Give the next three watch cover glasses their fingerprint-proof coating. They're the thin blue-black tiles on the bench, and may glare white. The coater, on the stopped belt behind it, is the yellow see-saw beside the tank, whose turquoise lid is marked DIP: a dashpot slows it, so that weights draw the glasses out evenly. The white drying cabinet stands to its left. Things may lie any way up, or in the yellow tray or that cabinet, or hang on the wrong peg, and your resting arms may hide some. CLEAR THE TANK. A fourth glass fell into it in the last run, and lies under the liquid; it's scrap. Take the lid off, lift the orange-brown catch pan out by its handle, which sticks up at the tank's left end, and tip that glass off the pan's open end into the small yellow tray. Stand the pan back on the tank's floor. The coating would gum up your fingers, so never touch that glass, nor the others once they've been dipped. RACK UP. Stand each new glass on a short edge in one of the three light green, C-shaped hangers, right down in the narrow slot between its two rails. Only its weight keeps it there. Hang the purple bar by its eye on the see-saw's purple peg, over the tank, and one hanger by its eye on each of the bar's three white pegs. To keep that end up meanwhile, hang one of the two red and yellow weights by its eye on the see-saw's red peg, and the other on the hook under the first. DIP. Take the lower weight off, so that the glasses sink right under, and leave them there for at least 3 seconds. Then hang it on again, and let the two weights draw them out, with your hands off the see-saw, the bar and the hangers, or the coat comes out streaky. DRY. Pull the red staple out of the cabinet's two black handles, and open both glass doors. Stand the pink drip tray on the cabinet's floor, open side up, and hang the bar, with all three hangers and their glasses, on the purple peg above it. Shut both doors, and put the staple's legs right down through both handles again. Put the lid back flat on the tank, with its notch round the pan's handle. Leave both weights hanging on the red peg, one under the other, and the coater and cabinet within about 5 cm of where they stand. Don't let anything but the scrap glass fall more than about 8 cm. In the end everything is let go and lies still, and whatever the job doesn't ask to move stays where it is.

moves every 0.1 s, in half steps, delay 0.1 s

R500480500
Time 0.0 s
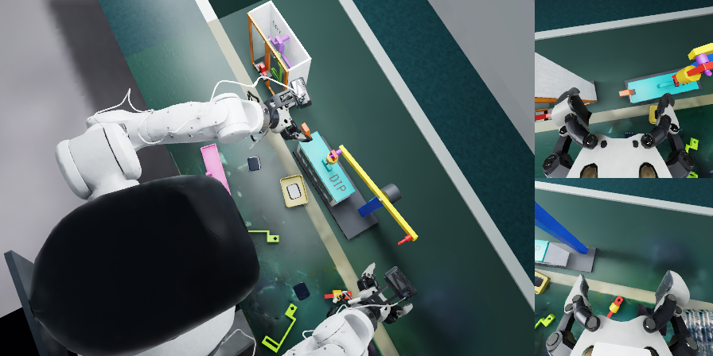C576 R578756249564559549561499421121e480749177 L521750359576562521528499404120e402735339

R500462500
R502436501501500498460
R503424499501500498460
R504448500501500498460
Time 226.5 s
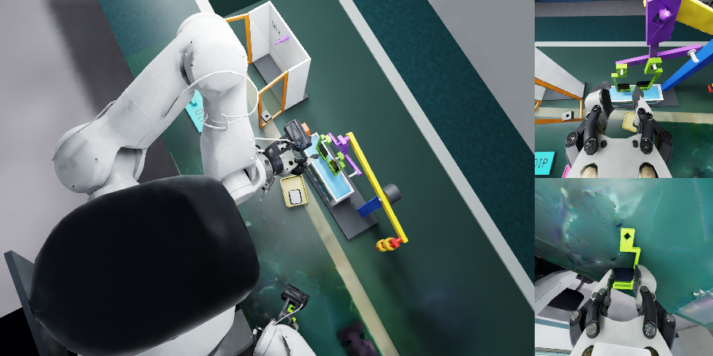C576 R510795218505599511588501453034e542681164 L523742333579545541546501411034e476647344

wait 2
R494510495501504498500
R489518491501508498500
R489516491500508500500
R493508490
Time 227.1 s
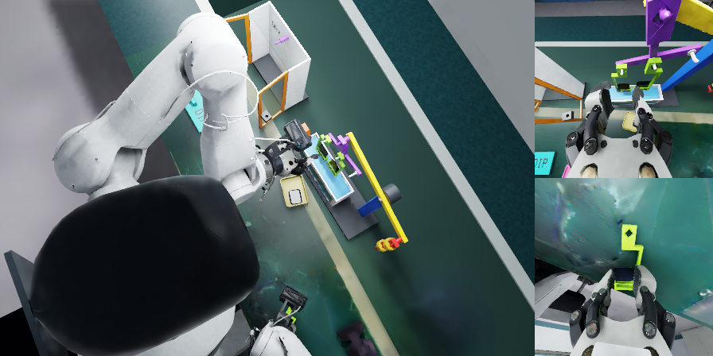C576 R508797218506599512587500450034e541683163 L523742333579545541546501411034e476647344

R494504489
R493504486
R493504486
R495504491
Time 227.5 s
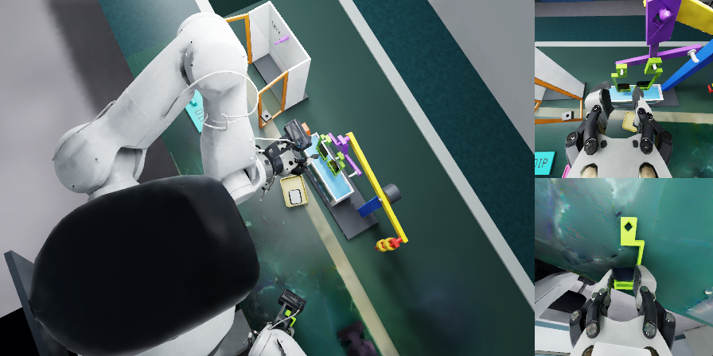C576 R507798215507599512586500449034e540684162 L523742333579545541546501411034e476647344

R495502491
R494502489
R495502491
hold
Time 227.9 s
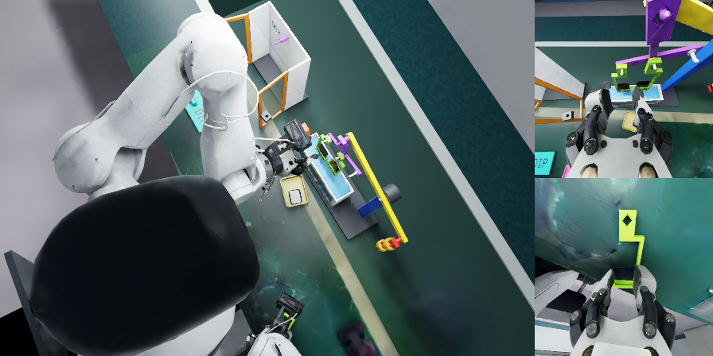C576 R506799213506599511586500449034e540685161 L523742333579545541546501411034e476647344

hold
hold
hold
R502500501500500500514
R502500501500500500511
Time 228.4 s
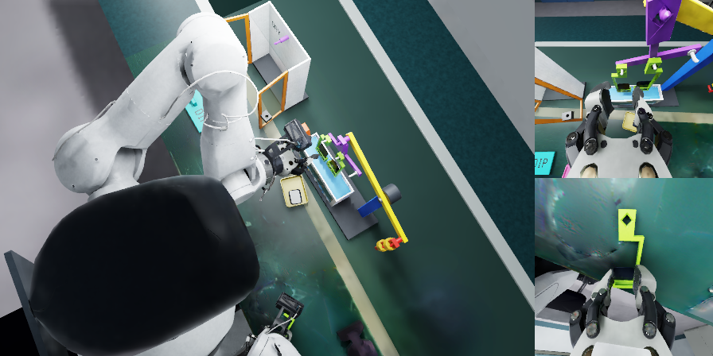C576 R506799213506599511586500449035e540685161 L523742333579545541546501411034e476647344

R500500500500500500507
hold
hold
hold
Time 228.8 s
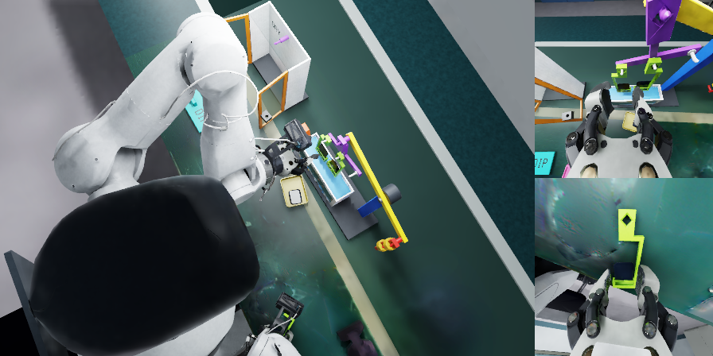C576 R506799213506599511586500449044e540684161 L523742333579545541546501411034e476647344

R500482500500492500518
R501462498502486501518
R498470499504476502511
R501490498502468501500
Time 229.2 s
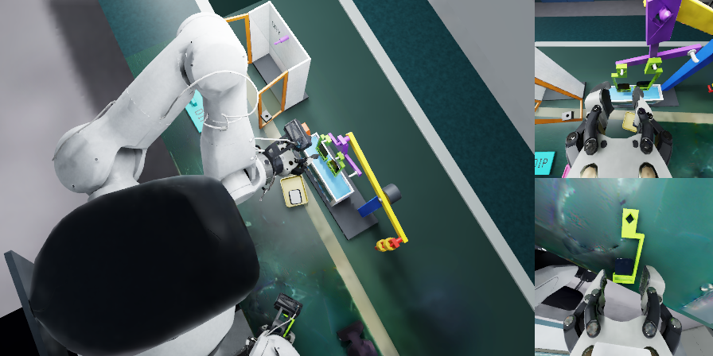C576 R506795213505599513590501456060e540680161 L523742333579545541546501411034e476647344

R499500493502464501500
R501502494502464501500e509476519
R501502494502464501500e509478519
R501502494502464501500
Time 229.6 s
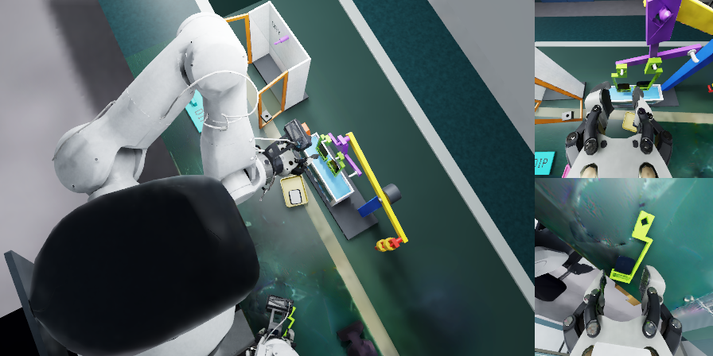C576 R505794213500599516598503480061e542674165 L523742333579545541546501411034e476647344

R501502494502464501500
R501502494502464501500
R501502494502464501500
R501502494502464501500
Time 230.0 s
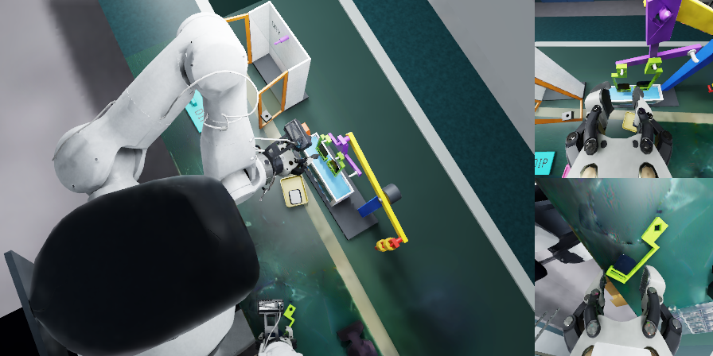C576 R505794212494598517600505507061e544669171 L523742333579545541546501411034e476647344

R500502496502464501500
R500502496504462502500
R500502496504462502500
R502502492502464501500e504488526
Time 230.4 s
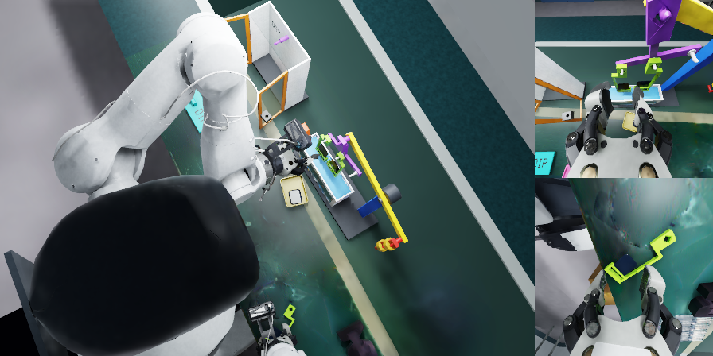C576 R504795211488598518594505533061e545666178 L523742333579545541546501411034e476647344

R501502494502464501500e503490523
R501502494502464501500
R500502496502464501500
R498502495502464501500
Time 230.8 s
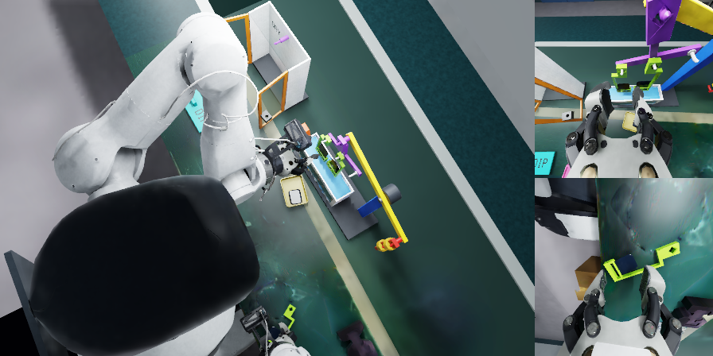C576 R504795210483597516582505557061e546663184 L523742333579545541546501411034e476647344

R498502495504464502500
R499502493501464503500
R499504493502464501500
R500504496504464502500
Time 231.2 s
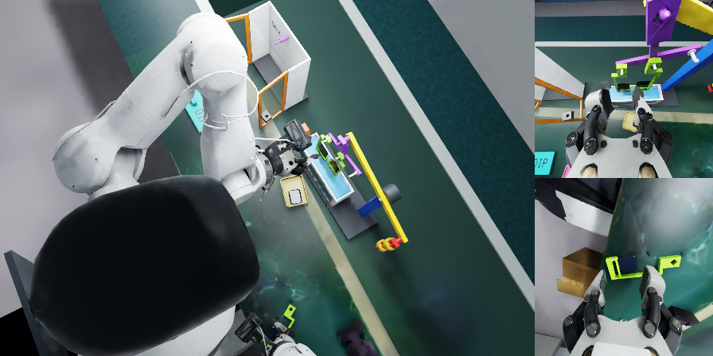C576 R504795210478597513564504577061e547662191 L523742333579545541546501411034e476647344

R498502495499480502500
R502500496498494499500
hold
hold
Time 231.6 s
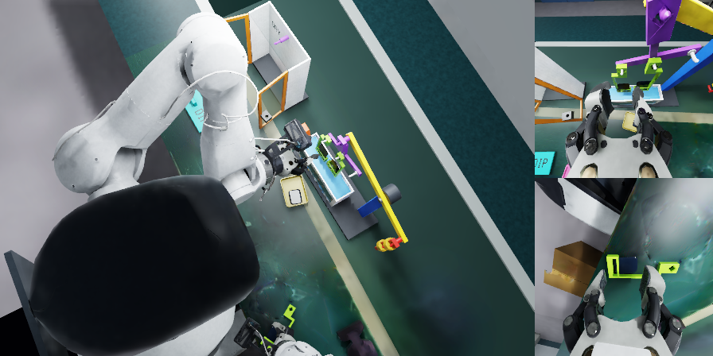C576 R504796209476596511554504584061e547661195 L523742333579545541546501411034e476647344

hold
R499506497
R497512497
R498516499
R500516500
R500512500
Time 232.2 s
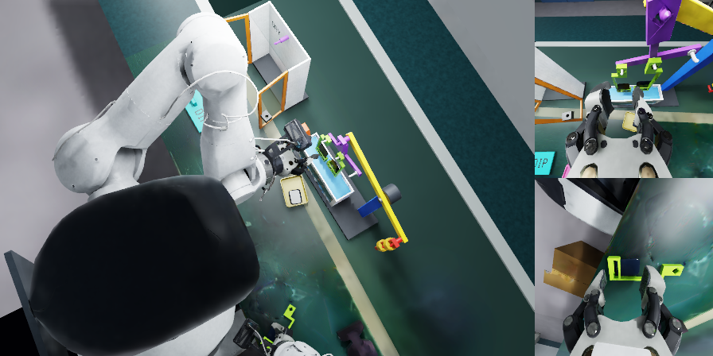C576 R504798209476596510554504584061e547664196 L523742333579545541546501411034e476647344

R500512500
R502514501
R502512501
R502508501
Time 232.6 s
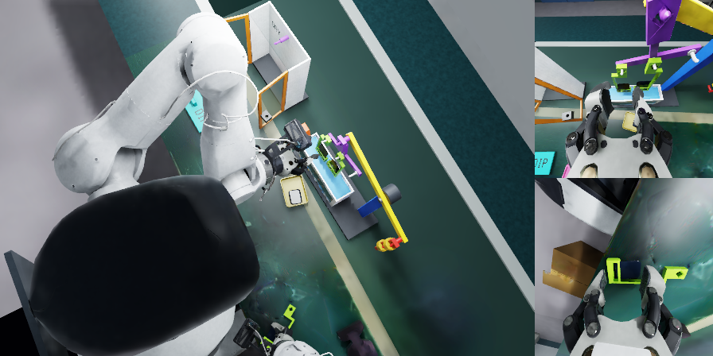C576 R504800209476596510554505584061e548666196 L523742333579545541546501411034e476647344

R501506503
R502506501
R503508499
R504508500
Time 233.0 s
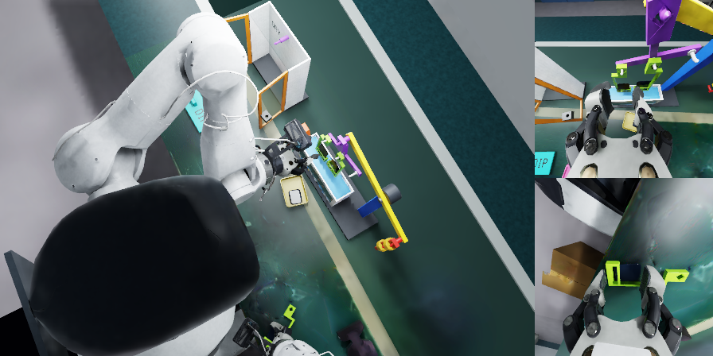C576 R503801209475596511553504584061e548667196 L523742333579545541546501411034e476647344

R505508498
R502506501
R502506501
R502506501
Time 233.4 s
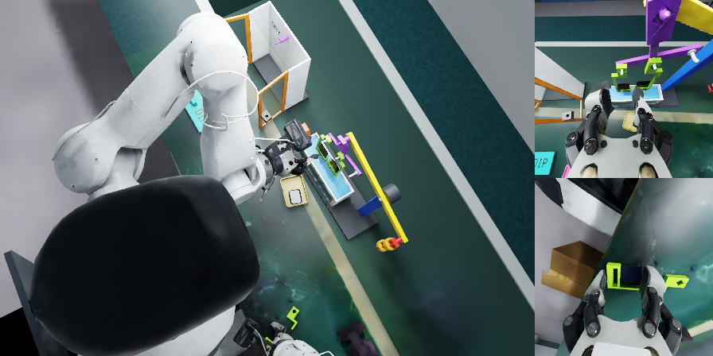C576 R503802209476596510553504584061e548668197 L523742333579545541546501411034e476647344

R500500500
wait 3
R500502500500500500494
R500500500500500500494
R500500500500500500488
R499498497500500500488
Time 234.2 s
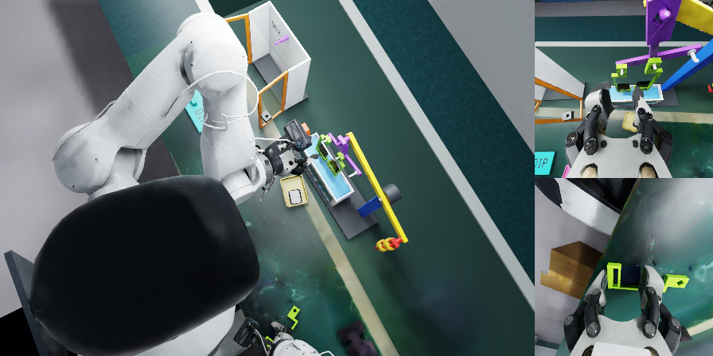C576 R504802209476596511554504584056e548668197 L523742333579545541546501411034e476647344

R499498497500500500488
R499498497499500502488
R499500497499500502488
R501500498500500500488
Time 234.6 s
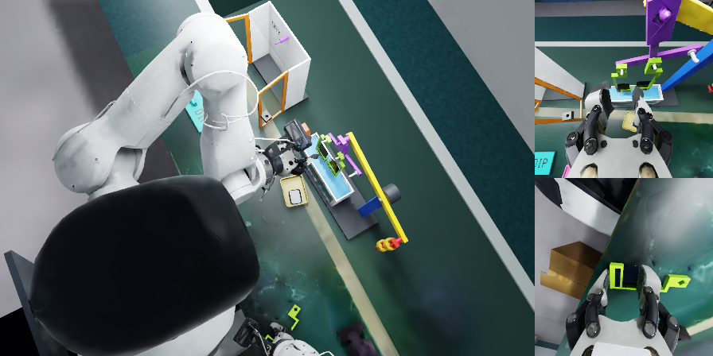C576 R503801209476596511553504584048e548668196 L523742333579545541546501411034e476647344

R501500498498500499490
R501500498498500499491
R503502499500500500492
R503502499500500500504
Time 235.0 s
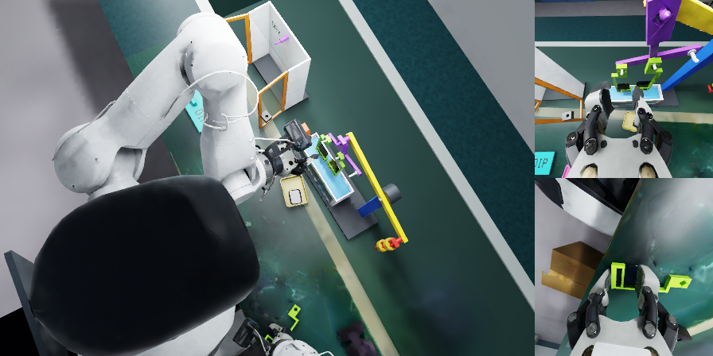C576 R503801209476596511554504584044e548668196 L523742333579545541546501411034e476647344

hold
hold
hold
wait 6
R503498499500500500519
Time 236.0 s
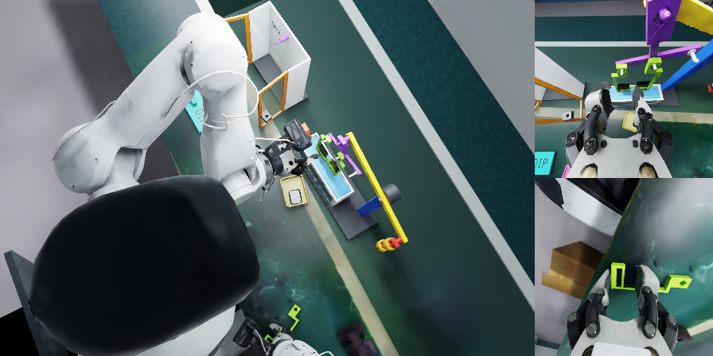C576 R503801209475596511554504584044e548668196 L523742333579545541546501411034e476647344

R503496499500500500519
R504474502500500500513
R505454502
R502466501
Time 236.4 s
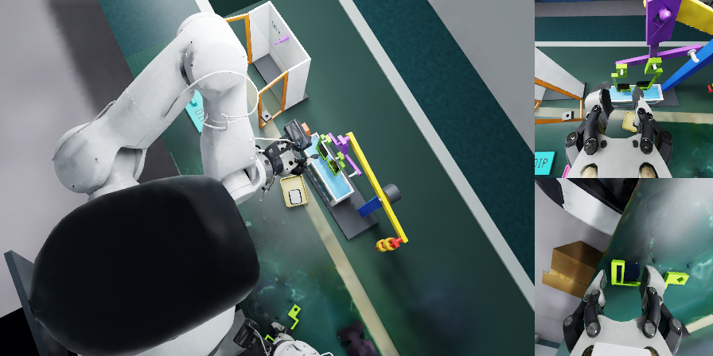C576 R504798209476596510553504584061e548665196 L523742333579545541546501411034e476647344

R502488501
hold
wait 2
R503504499499502502500
R506510501499506502500
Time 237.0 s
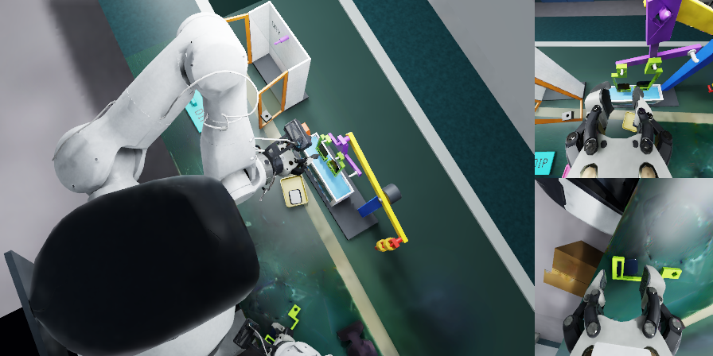C576 R504795209475596511554504584061e547661195 L523742333579545541546501411034e476647344

R509514504500508500500
R506514505500508500500
R505512504502508501500
R505514502
